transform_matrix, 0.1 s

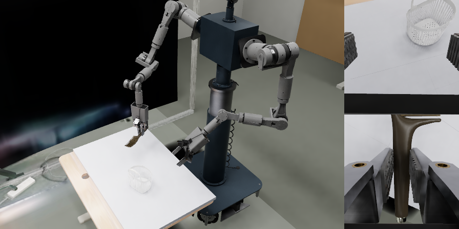R 462 -176 120, 0 -1 -100, 52 -85 1, 15. L 471 226 214, 71 -20 -67, -27 -96 0, 81. Base. Camera 1136 1255 1327, -44 -70 -56, -85 53 0
right matrix: 0.855 0.519 0.001 0.462 0.519 -0.854 -0.014 -0.176 -0.007 0.012 -1.000 0.120; gripper: 0.015
left matrix: 0.650 -0.265 0.712 0.471 -0.179 -0.964 -0.196 0.226 0.738 0.000 -0.675 0.214; gripper: 0.081
base: 0.000 0.000 0.000

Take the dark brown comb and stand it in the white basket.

right matrix: 0.950 0.312 0.004 0.457 0.312 -0.950 -0.014 -0.147 0.000 0.015 -1.000 0.131; gripper: 0.000
left matrix: 0.635 -0.316 0.705 0.447 -0.214 -0.949 -0.232 0.184 0.743 -0.004 -0.670 0.217
